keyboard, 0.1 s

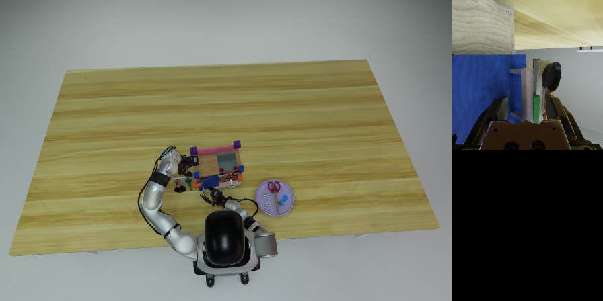R -118 1189 393, -84 18 50, -51 -1 -86, 38. L -165 1025 436, 36 93 6, -16 0 99, 38. Camera 1299, -1 89 46, 100 1 0

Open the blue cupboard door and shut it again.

R> w1 x19
